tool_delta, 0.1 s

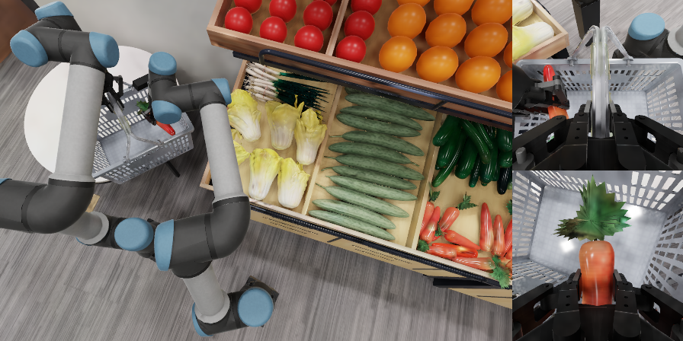R -358 957 534, -33 94 -8, 65 29 70, 32. L -451 829 507, 25 87 -44, -87 -1 -50, 18. Camera 1331, 0 94 33, 100 0 0

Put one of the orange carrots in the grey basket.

R498501520503499499468 L500500500500500500483
